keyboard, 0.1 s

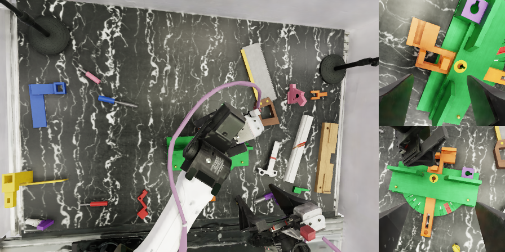R 256 479 -201, -22 54 81, 97 9 21, 91. L 183 607 -72, 54 84 7, 39 -17 -90, 71. Camera 723, 18 98 -7, 98 -18 0

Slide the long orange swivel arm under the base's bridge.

L> s1 k1 q3 j1
